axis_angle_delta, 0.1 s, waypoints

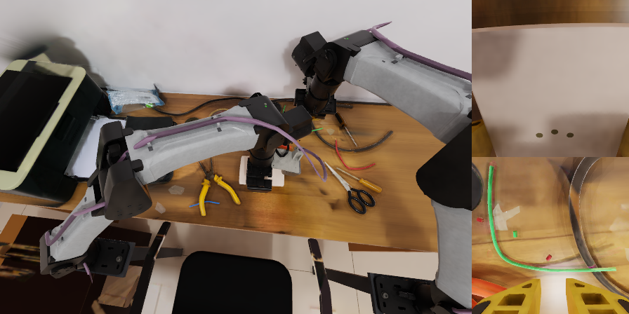R 435 -148 68, 19 -2 -98, -3 -100 1, 18. L 265 -23 30, 2 -3 -100, -100 -2 -2, 86. Camera 54 -3 552, 42 9 -90, 11 -99 -5

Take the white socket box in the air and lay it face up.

right position: 0.0 0.0 0.0; rotation: -0.92 0.33 0.22 0.4
left position: -0.7 0.9 -0.8; rotation: 0.84 0.53 -0.09 3.2; gripper: 7.0
